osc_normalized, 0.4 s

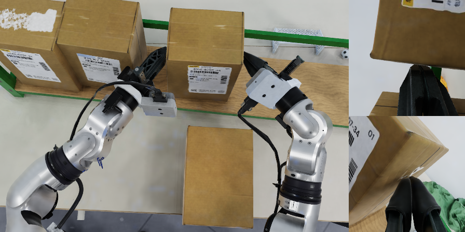R 451 -123 206, 71 69 -15, 62 -50 60, 0. L 438 28 208, 88 -47 0, -6 -11 -99, 0. Camera 136 -35 827, 29 4 -96, 14 -99 0

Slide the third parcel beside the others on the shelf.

[-0.010, -0.065, 0.001, -0.011, 0.002, -0.023, 1.00, -0.022, 0.009, 0.003, -0.029, 0.001, -0.006, 1.00]
